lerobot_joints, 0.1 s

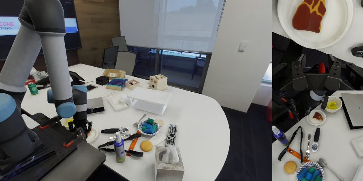R joints -203 -55 150 -169 -109 -48, 246 -43 68, -36 -20 -91, 48 -88 0, 50. Camera -66 -618 658, 76 46 -46, 51 -86 -1
{"j1.pos": -202.7, "j2.pos": -55.0, "j3.pos": 149.9, "j4.pos": -169.3, "j5.pos": -108.8, "j6.pos": -48.4, "grip.pos": 59}

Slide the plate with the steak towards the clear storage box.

{"j1.pos": -203.8, "j2.pos": -50.5, "j3.pos": 150.3, "j4.pos": -174.3, "j5.pos": -109.1, "j6.pos": -49.4, "grip.pos": 59}
